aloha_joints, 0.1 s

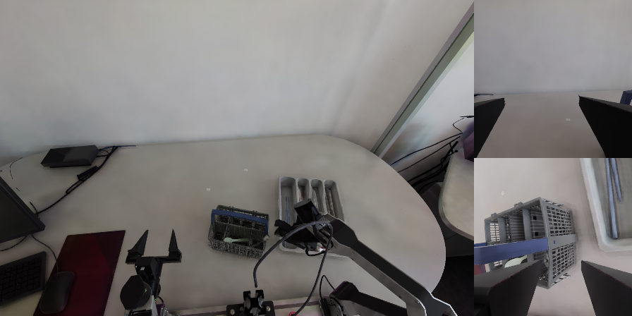R joints 29 63 44 -42 -16 57, 213 -132 158, 29 44 -85, -34 -78 -52, 45. L joints 4 0 2 -1 8 0, 236 284 224, 100 -6 3, -6 -100 -2, 87. Camera -56 38 906, 66 -4 -75, -8 -100 -2
[0.072, 0.008, 0.035, -0.012, 0.143, 0.001, 1.00, 0.508, 1.095, 0.769, -0.729, -0.272, 1.002, 0.51]

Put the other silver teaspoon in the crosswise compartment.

[0.072, 0.008, 0.035, -0.012, 0.143, 0.001, 1.00, 0.497, 1.074, 0.751, -0.703, -0.320, 0.965, 0.52]
